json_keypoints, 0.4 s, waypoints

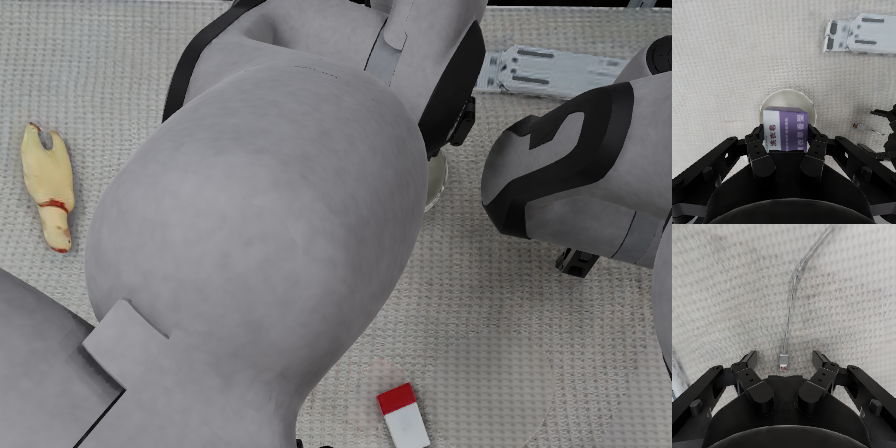R 454 -290 18, 0 0 -100, -97 26 1, 85. L 506 -81 120, 3 3 -100, -6 -100 -3, 61. Camera 108 -22 859, 38 0 -92, 1 -100 0
{"right": {"points": [454.5, -290.5, 137.8, 504.6, -303.6, 17.6, 403.4, -276.3, 18.1]}, "left": {"points": [502.8, -85.1, 240.1, 503.5, -121.5, 118.9, 508.5, -40.9, 121.6]}}

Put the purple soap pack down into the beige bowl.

{"right": {"points": [455.6, -291.8, 137.7, 504.7, -303.9, 17.0, 403.9, -275.7, 18.5]}, "left": {"points": [509.3, -87.2, 235.1, 508.6, -107.7, 115.1, 511.4, -67.2, 115.0]}}
